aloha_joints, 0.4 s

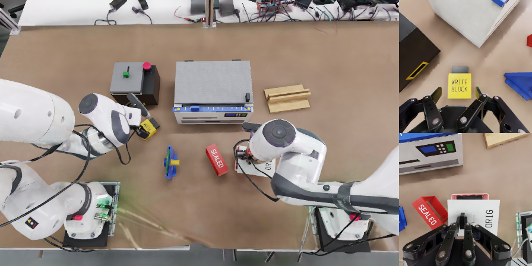R joints 34 -12 37 -153 7 144 74, 142 -146 146, 2 -2 -100, -16 -99 1, 12. L joints -38 3 -5 -162 -67 179 71, 316 320 59, 15 -18 -97, -77 -64 0, 85. Camera -14 35 938, 32 2 -95, 0 -100 -2
[-0.667, 0.048, -0.095, -2.831, -1.165, 3.118, 1.244, 1.00, 0.598, -0.209, 0.651, -2.676, 0.121, 2.508, 1.294, 0.15]

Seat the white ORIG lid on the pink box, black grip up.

[-0.667, 0.048, -0.095, -2.831, -1.165, 3.118, 1.244, 1.00, 0.571, -0.159, 0.630, -2.660, 0.093, 2.536, 1.252, 0.01]
